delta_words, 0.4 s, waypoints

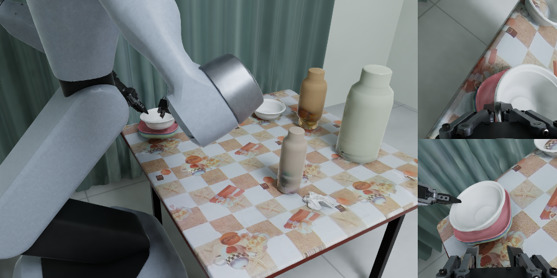R -124 494 962, -26 68 68, 92 38 -4, 39. L -231 558 1137, 60 78 19, 75 -47 -47, 8. Camera 620, 0 51 86, 100 0 0

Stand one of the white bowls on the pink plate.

R right 0 tipaway 0 open 1 L left 1 near 1 tipaway 0 open 16
